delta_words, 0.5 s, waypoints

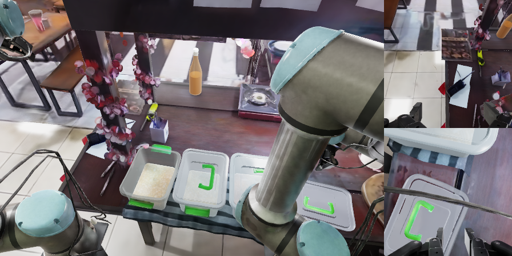R 472 747 584, 0 100 0, -7 0 100, 34. L -531 376 703, 8 88 47, 99 -2 -13, 88. Camera 899, 0 69 72, 100 0 0

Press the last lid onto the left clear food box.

R right 56 down 6 away 17 cw 23 open 1
